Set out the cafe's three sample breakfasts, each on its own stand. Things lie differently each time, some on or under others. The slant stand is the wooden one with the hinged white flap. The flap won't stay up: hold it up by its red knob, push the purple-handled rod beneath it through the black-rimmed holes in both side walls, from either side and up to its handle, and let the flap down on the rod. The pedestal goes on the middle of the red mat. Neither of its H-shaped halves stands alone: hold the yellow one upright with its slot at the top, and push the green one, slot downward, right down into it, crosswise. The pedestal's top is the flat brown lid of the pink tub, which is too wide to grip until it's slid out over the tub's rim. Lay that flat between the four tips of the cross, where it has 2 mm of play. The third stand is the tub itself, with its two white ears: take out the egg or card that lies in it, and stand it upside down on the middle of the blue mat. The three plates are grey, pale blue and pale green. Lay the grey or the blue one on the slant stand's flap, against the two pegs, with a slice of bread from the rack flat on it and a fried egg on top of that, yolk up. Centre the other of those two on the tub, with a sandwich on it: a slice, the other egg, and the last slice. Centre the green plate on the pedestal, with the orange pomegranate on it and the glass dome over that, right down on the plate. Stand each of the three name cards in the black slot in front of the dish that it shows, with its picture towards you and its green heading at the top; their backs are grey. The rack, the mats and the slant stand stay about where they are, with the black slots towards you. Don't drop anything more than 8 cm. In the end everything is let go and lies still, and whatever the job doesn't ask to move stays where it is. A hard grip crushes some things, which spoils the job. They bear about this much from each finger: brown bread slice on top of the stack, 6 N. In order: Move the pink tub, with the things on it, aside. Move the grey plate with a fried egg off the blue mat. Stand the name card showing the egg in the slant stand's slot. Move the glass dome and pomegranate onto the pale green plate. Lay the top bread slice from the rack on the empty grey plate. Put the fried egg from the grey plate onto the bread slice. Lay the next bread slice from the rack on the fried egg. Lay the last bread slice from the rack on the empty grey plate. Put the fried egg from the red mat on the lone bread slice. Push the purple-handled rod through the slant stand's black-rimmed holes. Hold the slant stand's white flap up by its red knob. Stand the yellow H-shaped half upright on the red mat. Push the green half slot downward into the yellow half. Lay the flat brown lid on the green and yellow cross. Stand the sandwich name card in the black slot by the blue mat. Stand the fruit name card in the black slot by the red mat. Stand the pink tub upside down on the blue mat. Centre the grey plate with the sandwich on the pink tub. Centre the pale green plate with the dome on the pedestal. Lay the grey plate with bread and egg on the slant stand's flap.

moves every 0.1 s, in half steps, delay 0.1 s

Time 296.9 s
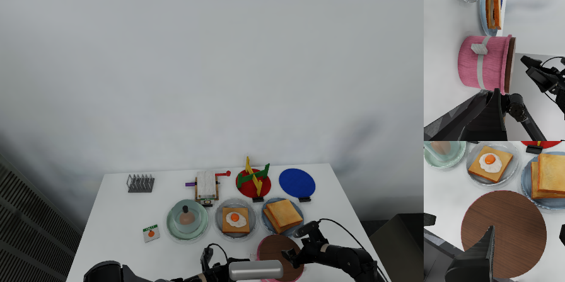C546 R566702320462582543587516546086 L525704304589527536524404511074

L497498490
L499498492
L499498494
hold
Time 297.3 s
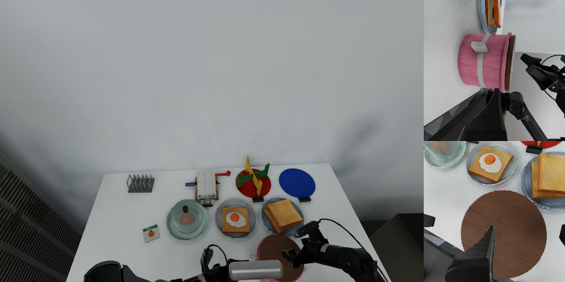C546 R566702320462582543587516546086 L524704303590526535524403510074

hold
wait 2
R503522500
R506542499
R504550498
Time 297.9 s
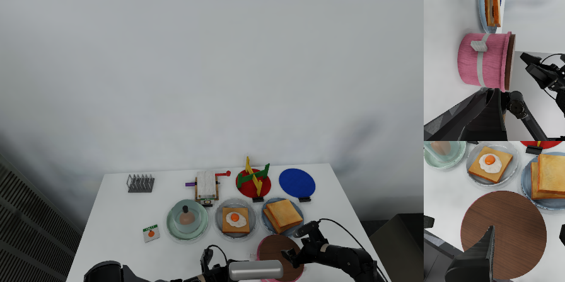C546 R566703321462582543587516546086 L524704303590526535524403510074

R504544495
R499528494
R497516495
R495510493
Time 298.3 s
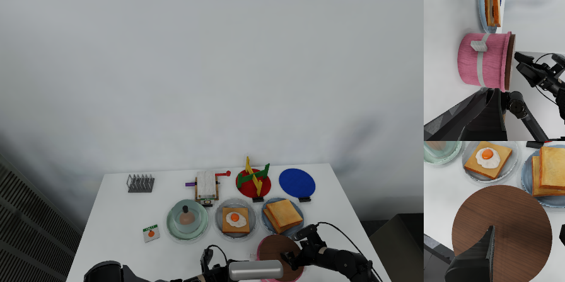C546 R566708321462582544587516546086 L524704303590526535524403510074

R493510492
R489510489
R485510486
R484510485
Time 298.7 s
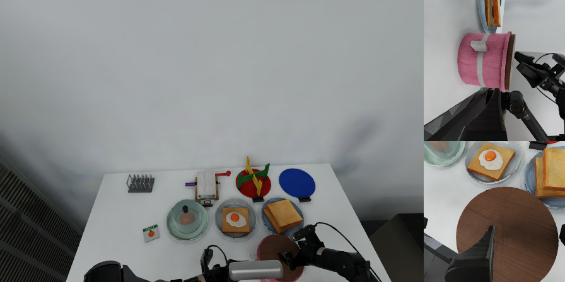C546 R564708320461581544587517546086 L524704303590526535524403510074

R483510486
R481510485
R483510486
R483510486
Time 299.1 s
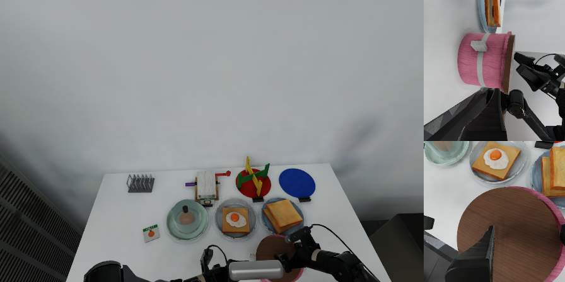C546 R560708319461581543587517547086 L524704303590526535524403510074

R483510486
R483510486
R483508489
R492506494
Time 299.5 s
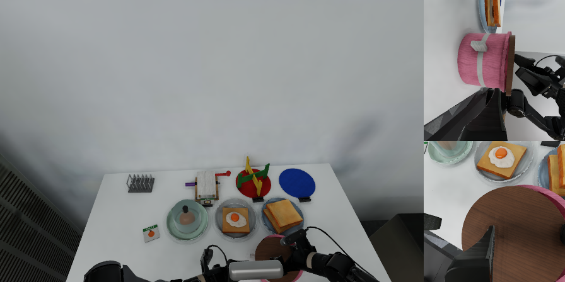C546 R557709317461582543587517546086 L524704303590526535524403510074

R498506499
R510492503
R521480506
R521456512501504498500
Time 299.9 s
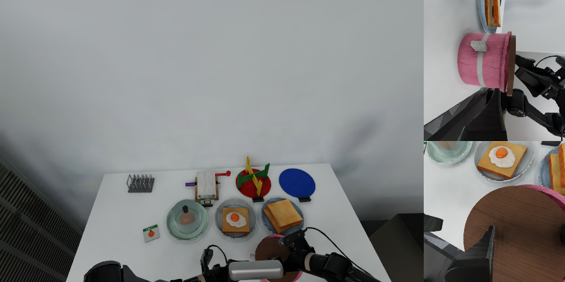C546 R556708317462582543588517545086 L524704303590526535524403510074

R519438512500508500500
R520424526500520503500
R523420538498530506500
R527422547497536508500
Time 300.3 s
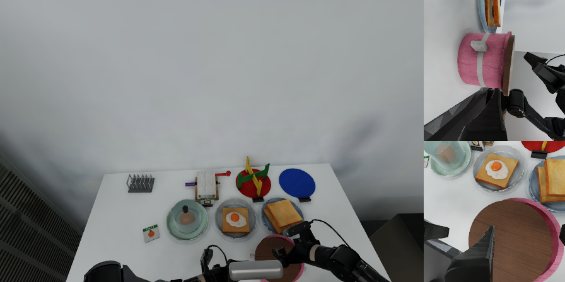C546 R559698321464581546590518540086 L524704303590526535524403510074

R527428549495538506500
R526432548495540506500
R526432548495540506500
R524458531496528502500
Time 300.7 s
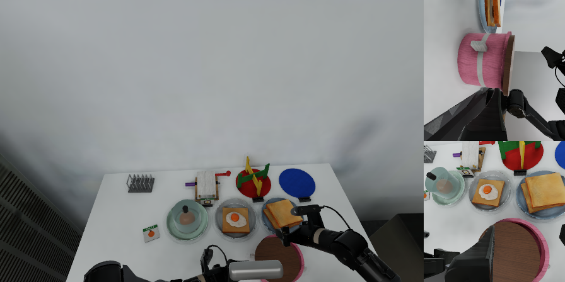C546 R561684329469579552595524519086 L524704303590526535524403510074

R519482515497514498500
R513502503497504495500
R511506499497502495500
R508504499
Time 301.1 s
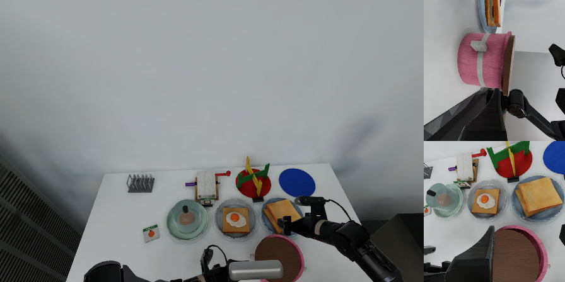C546 R563680332472579554596526511086 L524704303590526535524403510074

R508502499
R507502501
R506502499
hold
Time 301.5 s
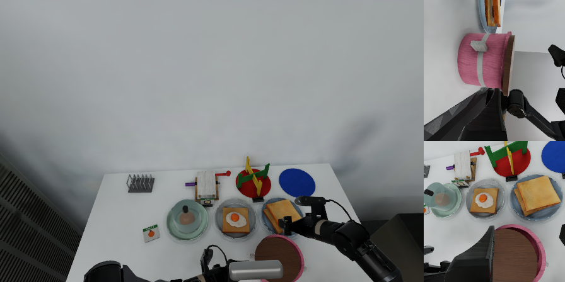C546 R564680332473580553596525510086 L524704303590526535524403510074

hold
hold
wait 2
R496524482502488497500
R494550465504474495500
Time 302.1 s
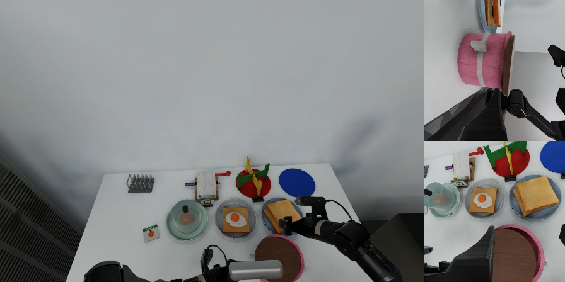C546 R564681332474581553596524510086 L524704303590526535524403510074

R493558464502472494500
R486558459502468497500
R485560458502468497500
R488558460502470497500
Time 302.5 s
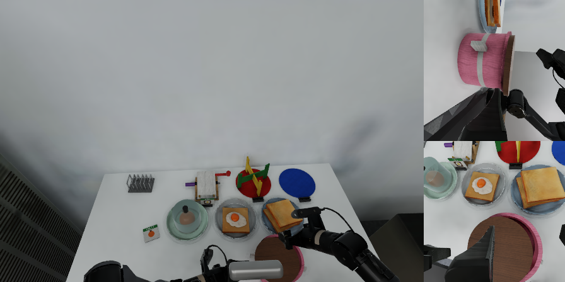C546 R564691326471583548595519525086 L524704303590526535524403510074

R488562460502470497500
R488562460503470500500
R489554466504474501500
R490546480503484502500
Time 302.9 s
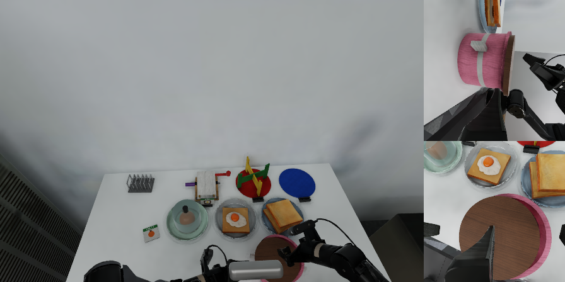C546 R563701319466584543590515541086 L524704303590526535524403510074

R491542493503494505500
R493534499503500505500
R494528501
R494516501
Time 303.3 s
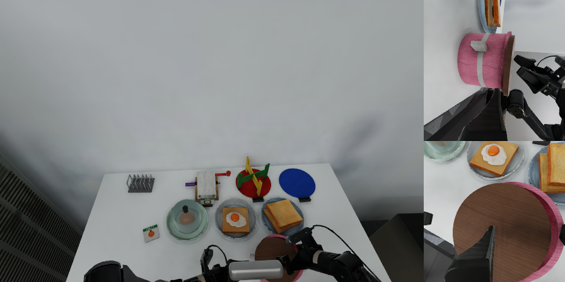C546 R562708317464583543588515546086 L524704303590526535524403510074

R493508499
R491504498
R490504497
R487506495
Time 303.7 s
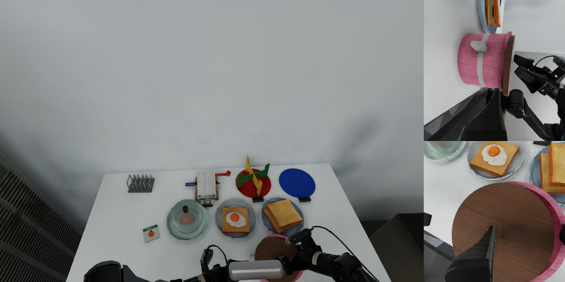C546 R562709317463582543587515546086 L524704303590526535524403510074

R482506494
R487506495
R488506496
R484506495
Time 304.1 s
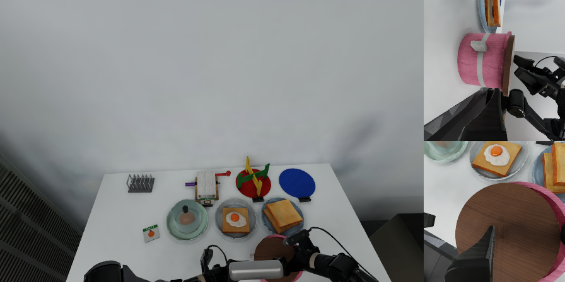C546 R560709317463582544588515546086 L524704303590526535524403510074

R484506495
R482504494
R482504494
R482504494
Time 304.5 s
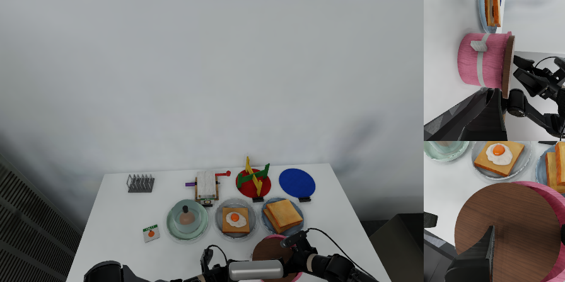C546 R558710316464582543588515546086 L524704303590526535524403510074

R488502496
R491500498
R494500498
R494502498
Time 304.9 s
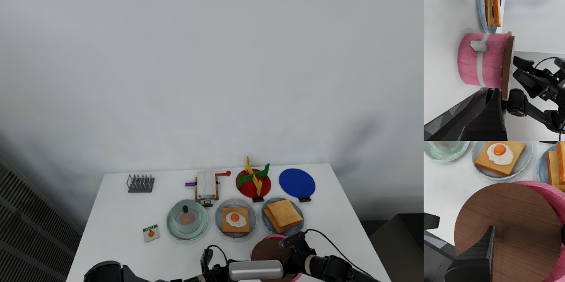C546 R557710316464582544588515545086 L524704303590526535524403510074

R494502498
R494500498
R496502499
hold
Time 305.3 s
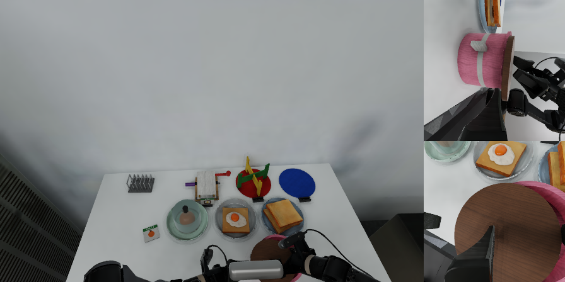C546 R556710316463582544588515545086 L524704303590526535524403510074

hold
hold
hold
hold
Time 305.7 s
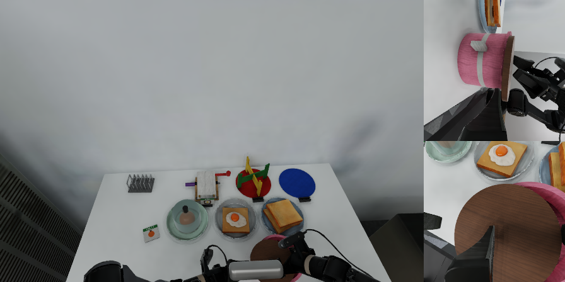C546 R556710316463582544588516545086 L524704303590526535524403510074

R507480501
R513458503
R516434518498508503500 L513502503
R517420531499518504500 L526506505
R515428532499520504500 L532506507
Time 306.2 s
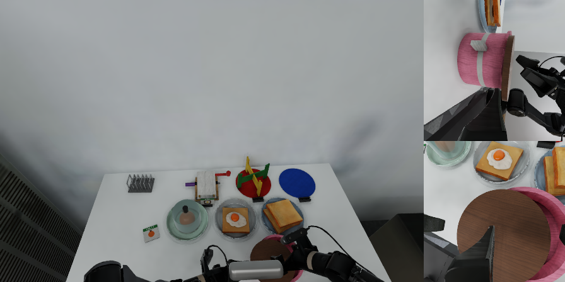C546 R557704317464582544589517543086 L525704303590526535524403510074

R519430538499526507500 L538508510
R524432541498530506500 L539508512
R522432540497530508500 L537508511
R522430543497532508500 L531508512
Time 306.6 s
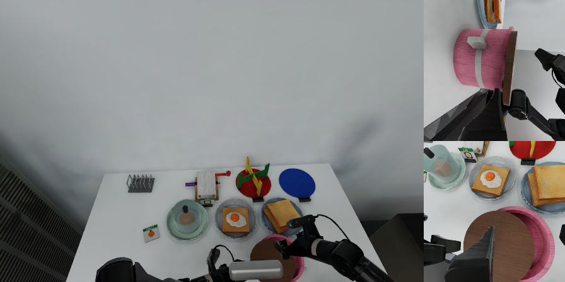C546 R560692324467581549593519531086 L530706303590526534524404510074

R524432544497534508500 L529506512
R521436542497532508500 L523506513
R516460525496522505500 L523504513
R511480511497512500500 L522506514
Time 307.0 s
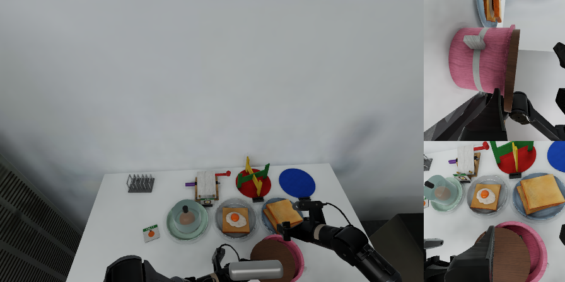C546 R562682331471580553596525514086 L534707304590526534524404510074

R510492503 L517504514
R509494502 L511504511
R509494502 L505502509
R509492502 L504502508
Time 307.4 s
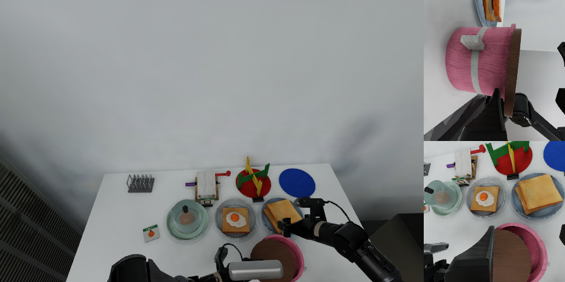C546 R563681331473580553596526511086 L536707305590526534524403510074

R506494502 L504502508
R504496501 L504502508
L505502507500496500460
L502500504500498500460
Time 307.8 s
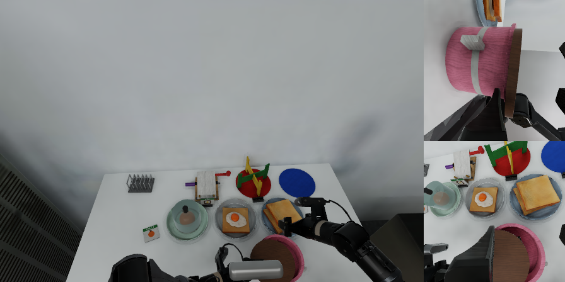C546 R564680331474581553596525510086 L537708305590526534524404510067

L502500504500498500460
L502498501500498500460
L502498501500498500473
L500500500500500500490
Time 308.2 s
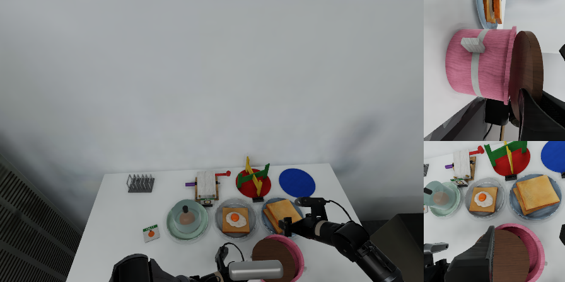C546 R564680331474581553596525510086 L537708306590526535524404510011

L500500497500500500490
L501498496501502498490
L501486496
L501474496
L501466496
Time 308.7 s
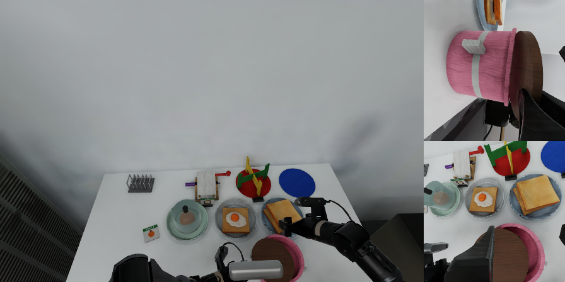C546 R564680331474581553596525510086 L536708306589527536525404510011

L502460497
L501458498
L502462501
L502464501
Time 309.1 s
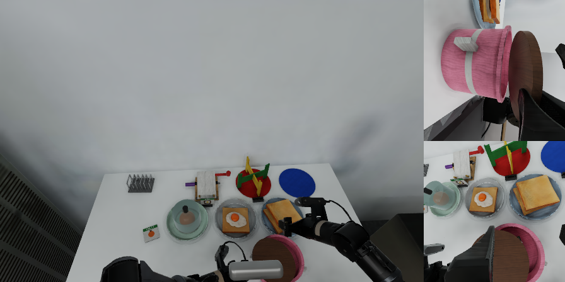C546 R564680331474581553596525510086 L537704305589528535526404510011

L502466501
L502466501
L500468500
L500472500
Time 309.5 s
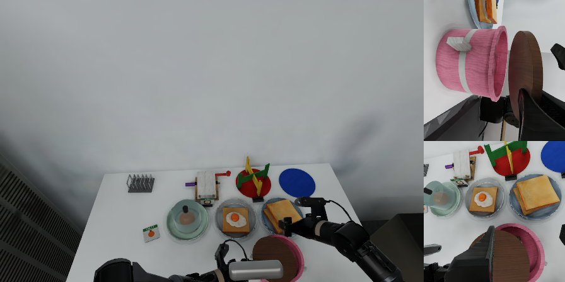C546 R564680331474581553596525510086 L537701305589528535526404510011

L502478501
L502480501
L502480501
L502482501
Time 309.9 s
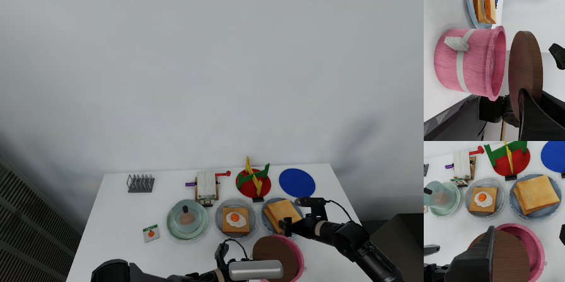C546 R564680331474581553596525510086 L536700305589528535526404510011

L502482501
L502484501
L502490501
L500494500
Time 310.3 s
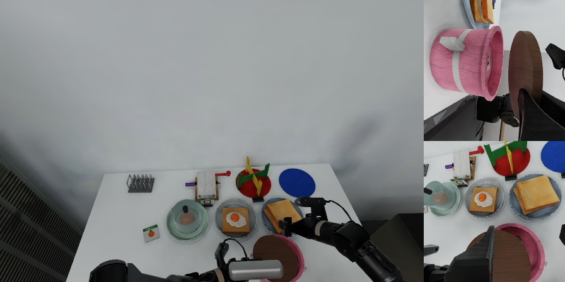C546 R564680331474581553596525510086 L537699305590527535525404510011

hold
hold
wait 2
L499492530500494500490
L499484560501488498490
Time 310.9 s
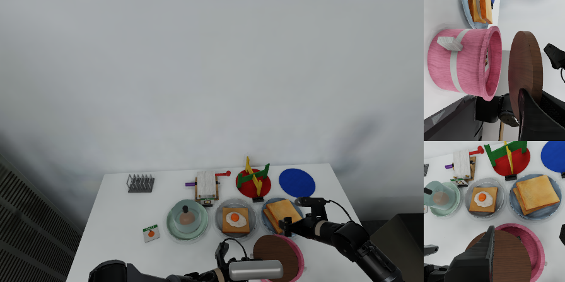C546 R564680331474581553596525510086 L537698305590526535524403510011

L499480583502482497490
L500486561501488498490
L500498561500488500490
L500508571499486502490
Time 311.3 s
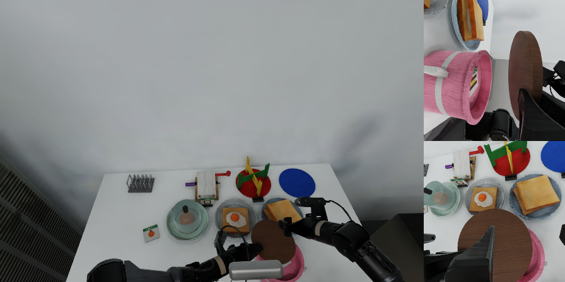C546 R564680331474581553596525510086 L537693317587522544520402510011

L502510582499484502490
L500512561499488502490
L502512562499488502490
L502514572500486500490
